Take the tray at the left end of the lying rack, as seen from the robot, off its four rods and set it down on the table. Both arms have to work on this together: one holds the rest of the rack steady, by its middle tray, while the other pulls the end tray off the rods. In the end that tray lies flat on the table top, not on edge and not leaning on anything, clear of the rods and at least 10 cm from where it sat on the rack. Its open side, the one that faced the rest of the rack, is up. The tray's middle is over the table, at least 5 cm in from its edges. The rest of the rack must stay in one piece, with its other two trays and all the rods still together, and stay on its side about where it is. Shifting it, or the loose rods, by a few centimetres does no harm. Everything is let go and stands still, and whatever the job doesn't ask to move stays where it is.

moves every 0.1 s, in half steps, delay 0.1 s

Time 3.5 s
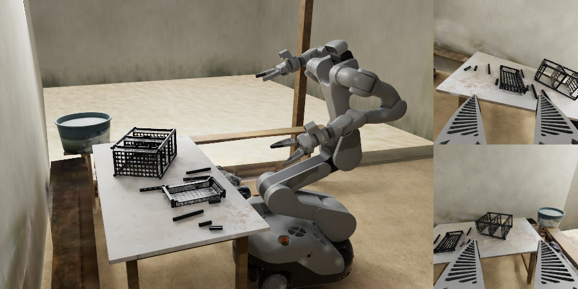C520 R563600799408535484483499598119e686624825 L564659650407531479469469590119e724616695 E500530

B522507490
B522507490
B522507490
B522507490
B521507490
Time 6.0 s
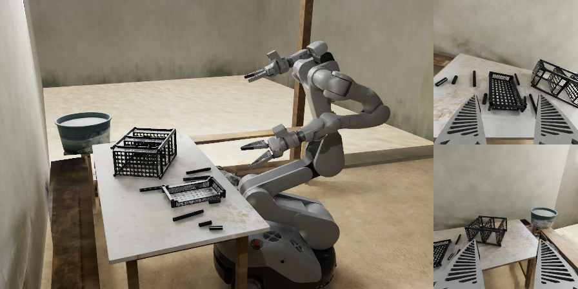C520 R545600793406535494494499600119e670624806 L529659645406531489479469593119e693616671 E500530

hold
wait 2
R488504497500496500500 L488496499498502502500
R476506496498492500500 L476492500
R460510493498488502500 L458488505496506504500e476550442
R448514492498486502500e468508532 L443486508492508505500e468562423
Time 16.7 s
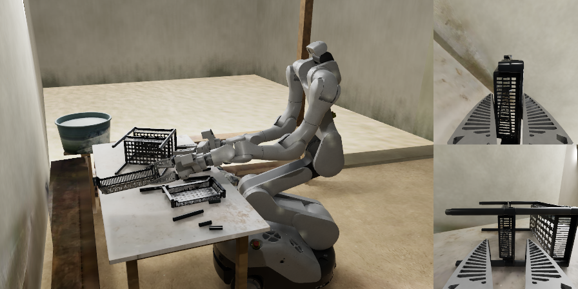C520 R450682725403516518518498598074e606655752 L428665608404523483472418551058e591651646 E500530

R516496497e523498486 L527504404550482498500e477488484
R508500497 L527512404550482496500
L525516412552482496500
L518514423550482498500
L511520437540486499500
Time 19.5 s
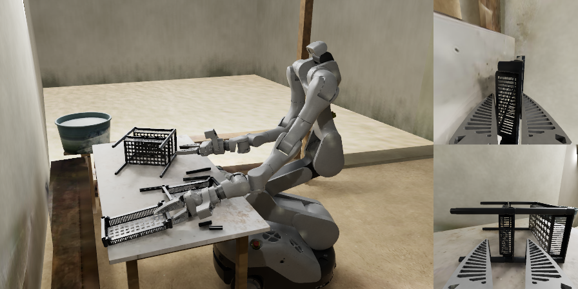C520 R452682725403516518518498598074e610654750 L441692572410538481463408488056e588646634 E500530

L510500503500500500505
L516500505
L523502510
L525504514
L529504516
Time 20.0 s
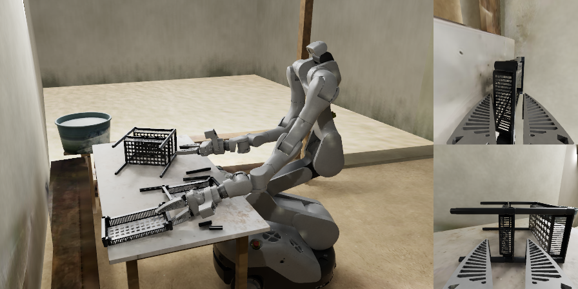C520 R452682725403516518518498598074e610654750 L444691573410538480463408488062e590648637 E500530

L531504516
L535500517
L539498517
L543480517
L545464519
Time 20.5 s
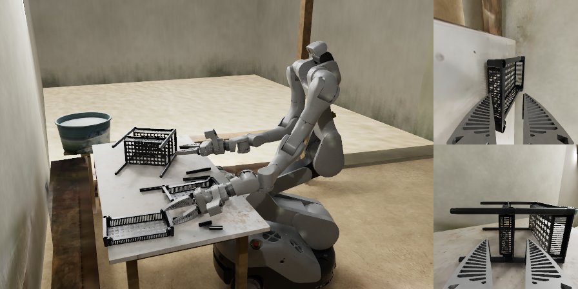C520 R452682725403516518518498598074e610654750 L452689575410539480463408488062e594651643 E500530

L541440521
L541428521
L529432516
L517442513e511506511
L507468509e516506499
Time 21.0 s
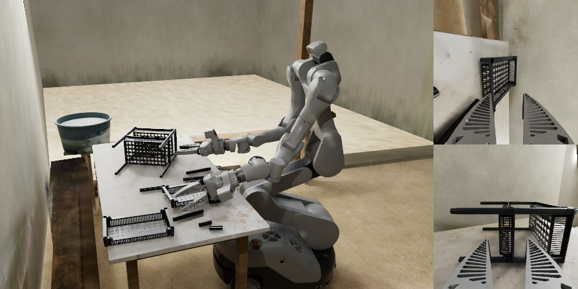C520 R452682725403516518518498598074e610654750 L459673579409538481464408488062e595652651 E500530

L512500497
L508506497
L506502498
L504502498
L504502498
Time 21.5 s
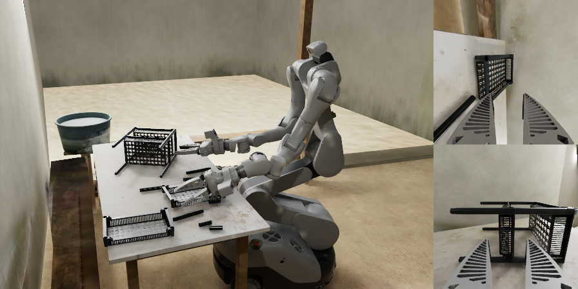C520 R452682725403516518518498598074e610654750 L460673579410538481463408489062e596653651 E500530

hold
hold
hold
hold
hold
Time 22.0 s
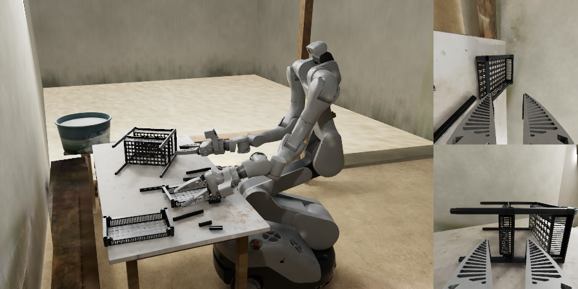C520 R452682725403516518518498598074e610654750 L461673579410538481463408488062e596653651 E500530

hold
hold
hold
hold
hold
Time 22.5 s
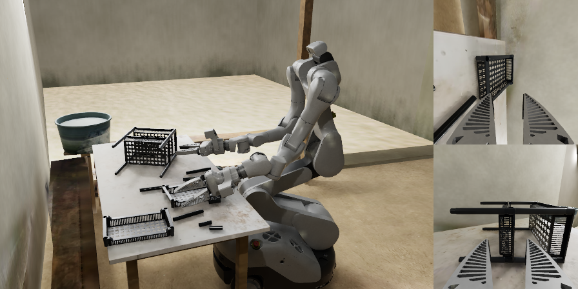C520 R452682725403516518518498598074e610654750 L461673579410538481463408488062e596653651 E500530

done
